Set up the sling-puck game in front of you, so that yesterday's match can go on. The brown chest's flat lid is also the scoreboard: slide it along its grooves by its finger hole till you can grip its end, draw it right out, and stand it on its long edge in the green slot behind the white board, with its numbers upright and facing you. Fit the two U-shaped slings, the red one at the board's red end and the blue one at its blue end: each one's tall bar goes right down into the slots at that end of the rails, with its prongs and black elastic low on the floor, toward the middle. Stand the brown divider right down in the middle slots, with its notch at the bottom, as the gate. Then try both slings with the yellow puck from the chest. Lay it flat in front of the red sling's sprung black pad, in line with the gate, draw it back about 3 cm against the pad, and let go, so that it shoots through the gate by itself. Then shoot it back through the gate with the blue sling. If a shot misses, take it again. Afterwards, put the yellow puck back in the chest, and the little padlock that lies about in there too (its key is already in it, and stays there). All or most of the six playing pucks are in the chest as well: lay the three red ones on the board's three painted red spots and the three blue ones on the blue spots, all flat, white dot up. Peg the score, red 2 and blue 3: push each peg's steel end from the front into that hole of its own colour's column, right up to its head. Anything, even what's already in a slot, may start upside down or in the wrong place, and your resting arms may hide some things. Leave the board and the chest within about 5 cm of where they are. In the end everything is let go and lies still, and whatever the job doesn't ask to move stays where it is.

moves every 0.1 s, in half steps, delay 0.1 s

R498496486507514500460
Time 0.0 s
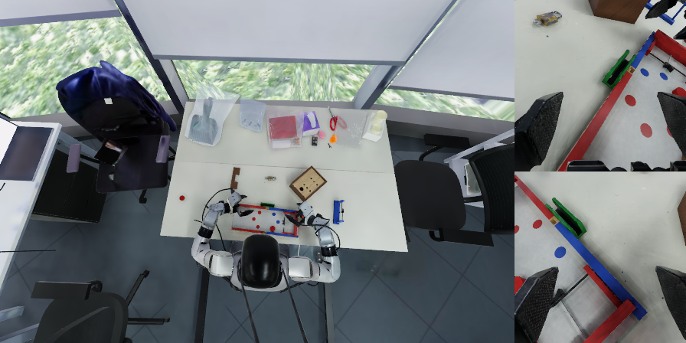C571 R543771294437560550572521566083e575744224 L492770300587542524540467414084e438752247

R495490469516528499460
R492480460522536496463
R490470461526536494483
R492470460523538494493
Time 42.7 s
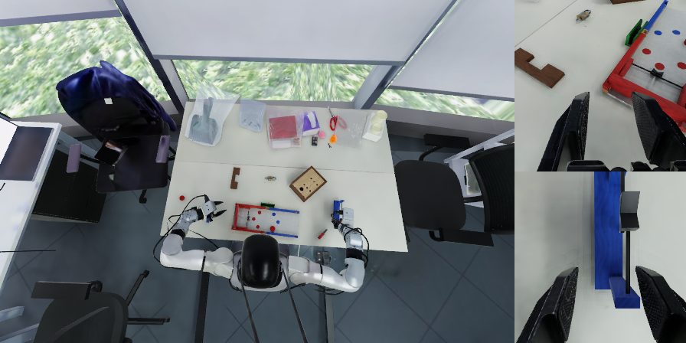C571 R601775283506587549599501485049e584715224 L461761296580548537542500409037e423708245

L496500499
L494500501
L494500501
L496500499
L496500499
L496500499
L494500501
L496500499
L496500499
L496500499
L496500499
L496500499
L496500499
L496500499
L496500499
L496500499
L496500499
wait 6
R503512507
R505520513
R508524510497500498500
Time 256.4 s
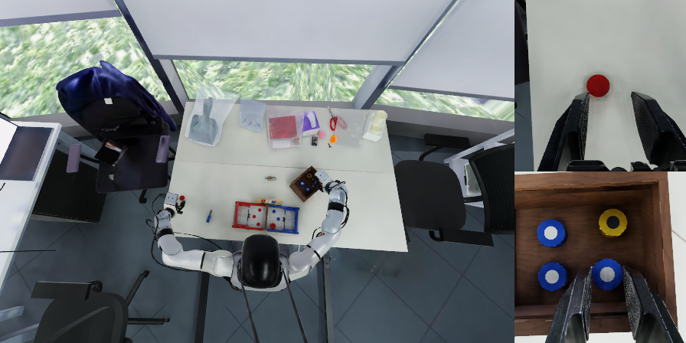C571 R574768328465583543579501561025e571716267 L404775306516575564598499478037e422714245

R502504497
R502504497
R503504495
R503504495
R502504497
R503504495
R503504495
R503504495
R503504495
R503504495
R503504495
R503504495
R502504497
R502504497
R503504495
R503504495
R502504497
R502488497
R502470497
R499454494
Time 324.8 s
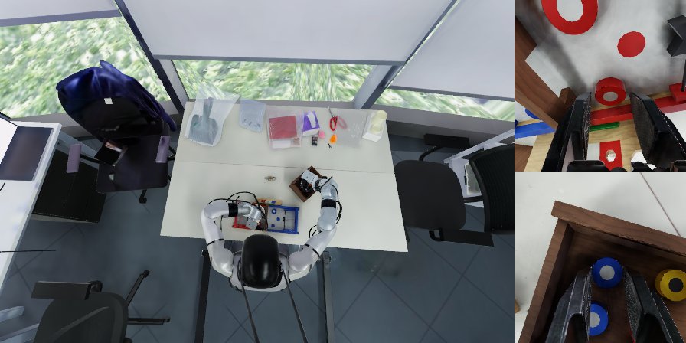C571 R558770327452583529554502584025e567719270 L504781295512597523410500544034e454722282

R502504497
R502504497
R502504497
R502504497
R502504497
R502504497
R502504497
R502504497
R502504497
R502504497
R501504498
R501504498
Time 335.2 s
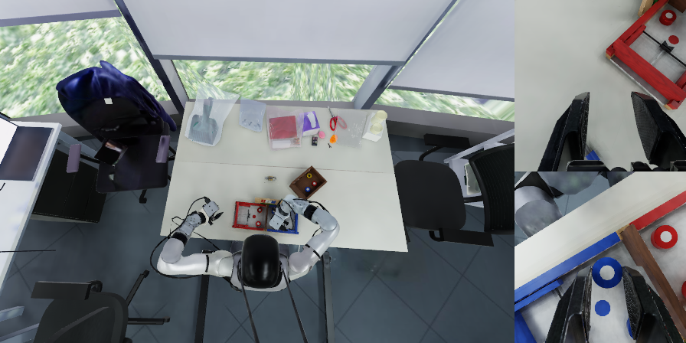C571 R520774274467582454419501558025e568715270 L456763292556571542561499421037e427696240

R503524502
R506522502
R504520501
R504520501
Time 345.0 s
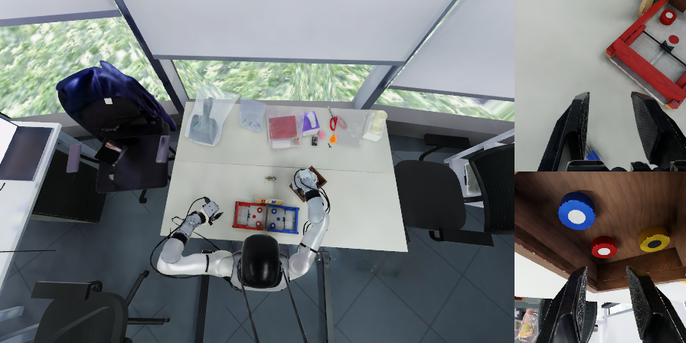C571 R573765327543589511475500597033e557709277 L456763292556571542561499421037e427696240

R508520503
R509522501
R506518499
R507516500
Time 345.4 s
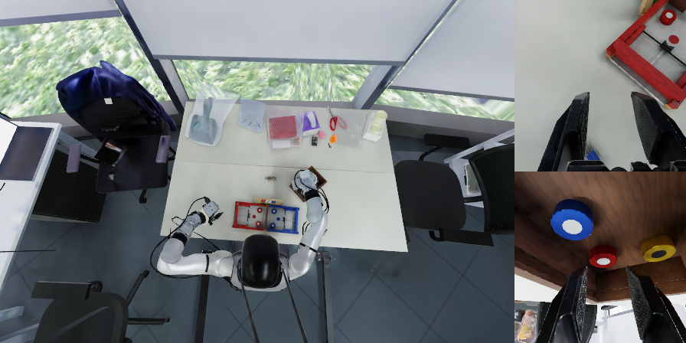C571 R574768327543589511475500597033e556711277 L456763292556571542561499421037e427696240

R507518500
R508520499
R506512499
R503508500
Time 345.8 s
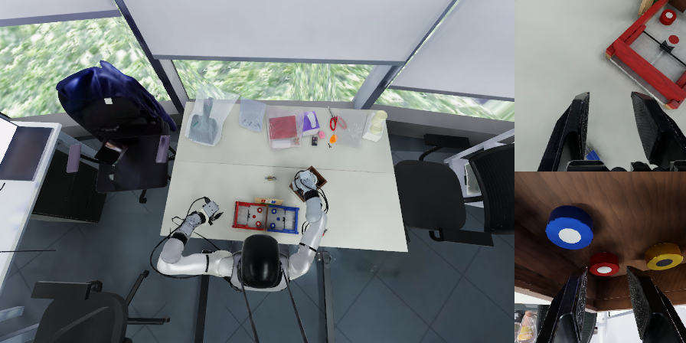C571 R574770327543589511475500597033e556712278 L456763292556571542561499421037e427696240

R503504500
R504504498
R504504498
R504504498
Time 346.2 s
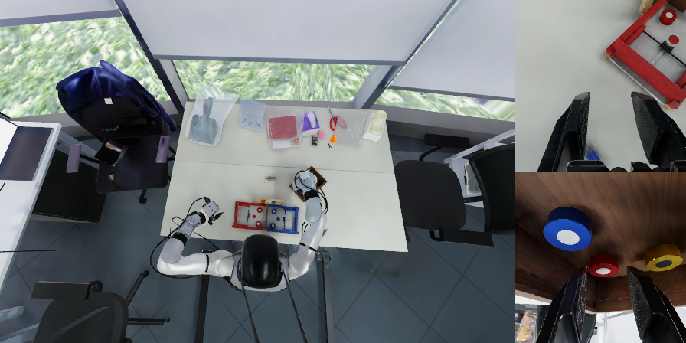C571 R574770328543589511475500597033e556713278 L456763292556571542561499421037e427696240

R504504498
R504504498
R504504498498500499467
R501504498498500499467
R501504498498500499475
R501504498498500499475
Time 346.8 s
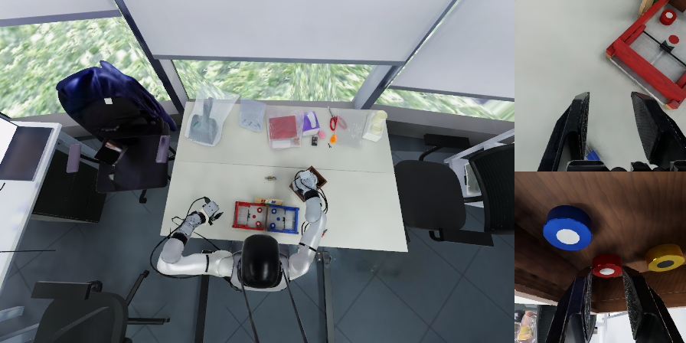C571 R575770328544589511475500597025e556713278 L456763292556571542561499421037e427696240

R501502498498500499475
R501502498
R500504497
R500504497
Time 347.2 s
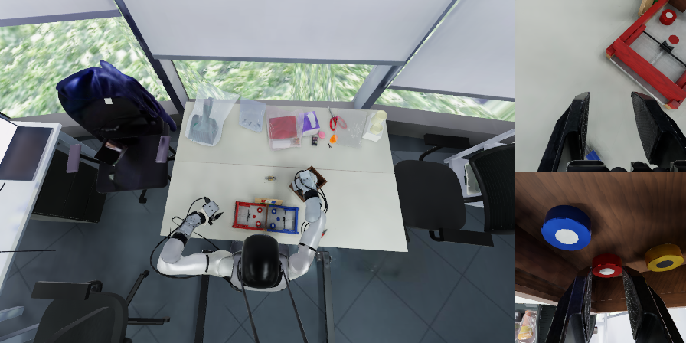C571 R574770328544589511475500597025e555713278 L456763292556571542561499421037e427696240

R500502497
R501504496
R500504497
R501502498
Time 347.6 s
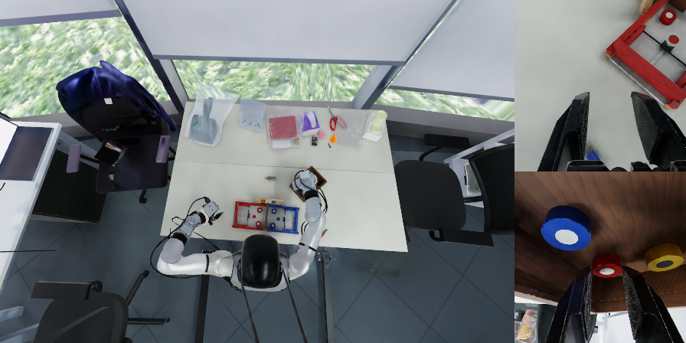C571 R574770328544589511475500597025e556713278 L456763292556571542561499421037e427696240

R501504496
R500504497
R501504496
R501504496
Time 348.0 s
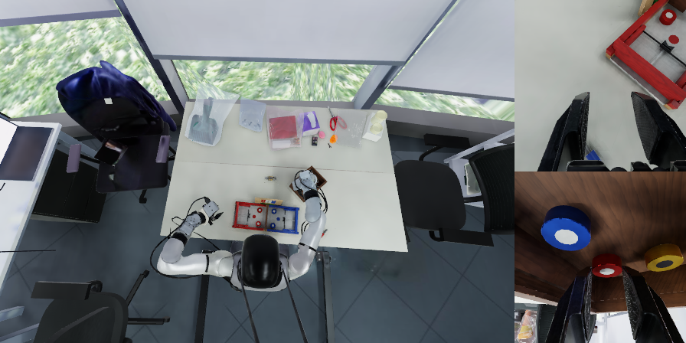C571 R574770328544589511475500597025e556713278 L456763292556571542561499421037e427696240

R500504497
R501504496
R500502497
R500504497
R501504496
R500502497
R502502497
R500504497
R500504497
R500504497
R502502497
R501504496
R502502497
R500504497
R500486497
R500470497
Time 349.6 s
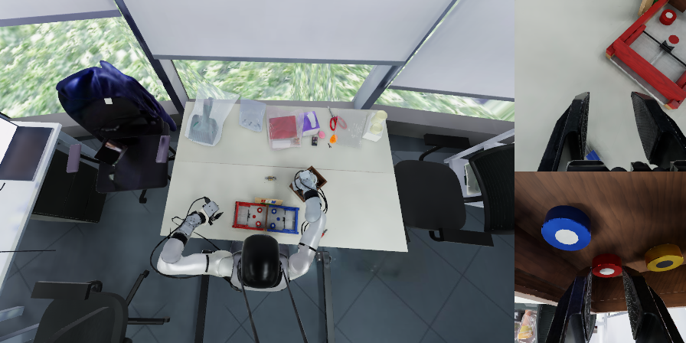C571 R575770327544589511475500597025e556712278 L456763292556571542561499421037e427696240

R493450495
R489438495
R465446483497498498490
R442458474496498495490
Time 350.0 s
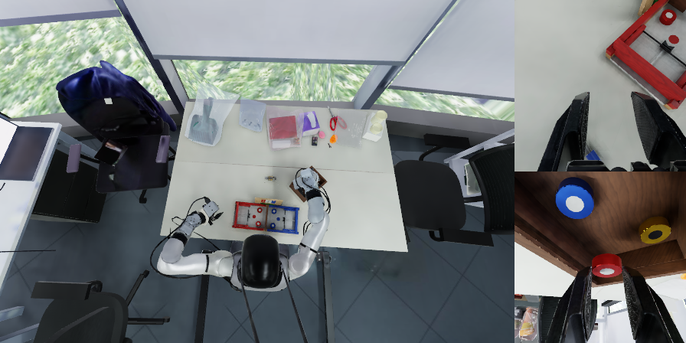C571 R573760327544589511475501597025e557706277 L456763292556571542561499421037e427696240

R444474473496498495490
R441478469497498498490
R438478466496498499490
R429476462496496502490
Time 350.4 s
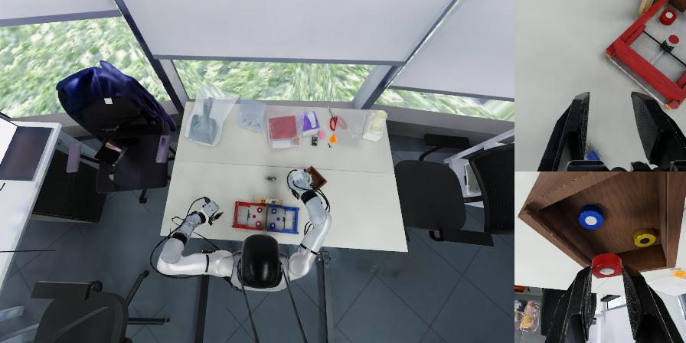C571 R561754321547588510473503596025e556699275 L456763292556571542561499421037e427696240

R424480459495496507490
R422482455495494511490e484460491
R425482454496494512490e481458489
R426486448494494515490
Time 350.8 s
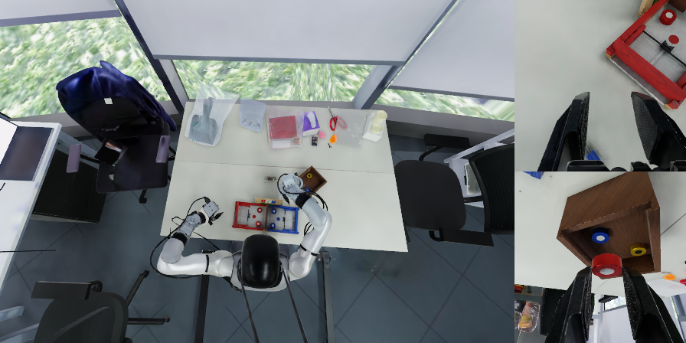C571 R550750316543590511469503595025e555694274 L456763292556571542561499421037e427696240

R431494442492494519490
R429490445494492523490
R426488445497490525490
R425492443496490527490
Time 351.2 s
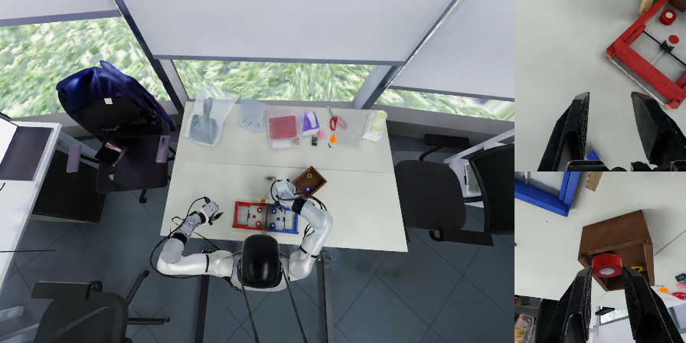C571 R537748306531595510465501594025e554689272 L456763292556571542561499421037e427696240

R427492441496490527490e500478486
R427496441497488529490e501484488
R428502439494488530490
R434508444494488530490
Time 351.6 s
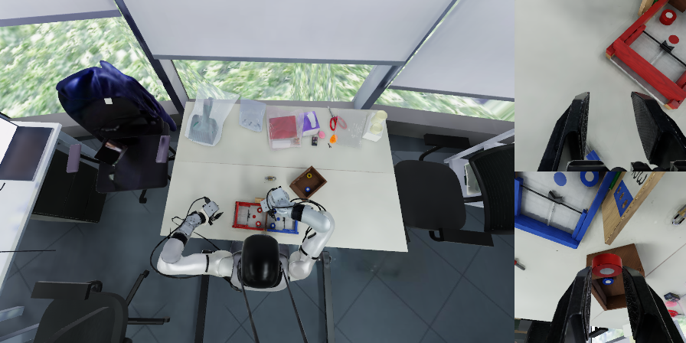C571 R527747298517598511460497591025e554687271 L456763292556571542561499421037e427696240

R432514447494488525490
R431522449496486524490
R428526449495484521490
R431534459496486517490
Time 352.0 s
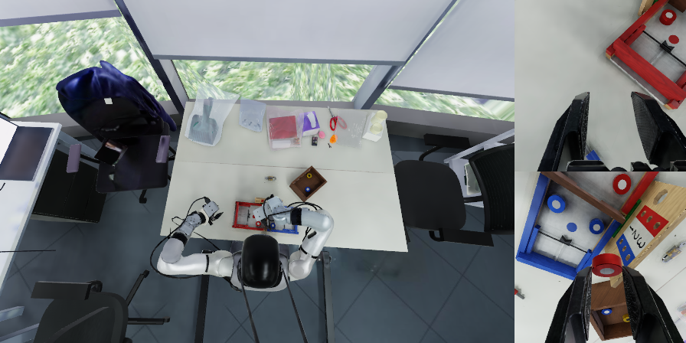C571 R516750290502600509454493588025e552690273 L456763292556571542561499421037e427696240

R430542468496486509490
R432546474495488507490
R441546490496492499490
R452544498497494493490
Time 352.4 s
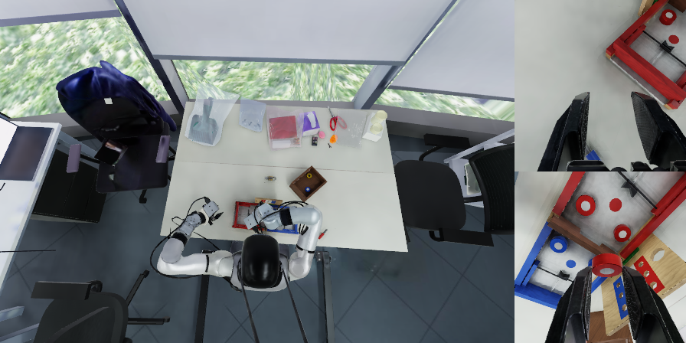C571 R505759285499600506447494585025e543695277 L456763292556571542561499421037e427696240

R462540505497496490490
R471534509499496492490
R478526507499498494490
R486524502
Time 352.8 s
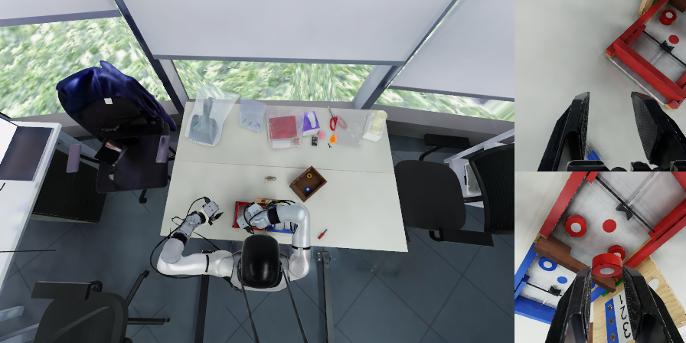C571 R499765286506600506444498583025e535699279 L456763292556571542561499421037e427696240

R491522499
R494520498497498500490
R494518498
R494518498
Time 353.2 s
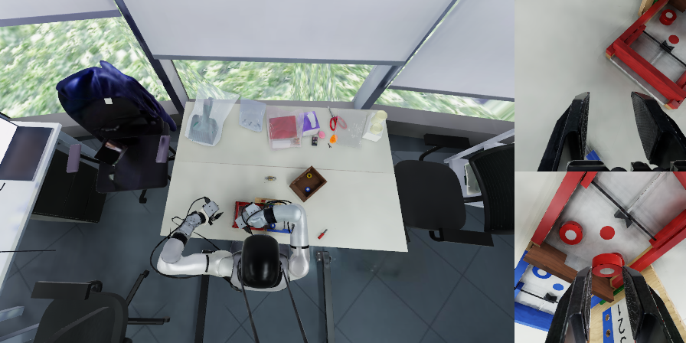C571 R499768287507600505445499583025e532701280 L456763292556571542561499421037e427696240

R492518497498498499490
R492516497
R493510495
R495504497
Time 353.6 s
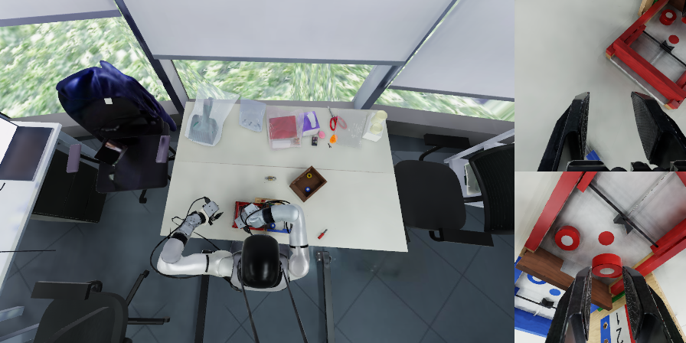C571 R498771287508600505444500583025e531703280 L456763292556571542561499421037e427696240

R496502495
R496502495
R496500495
R496500495
R496500495
R496500495
R496500495
R496500495
R496500495
R496500495
R498500496
hold
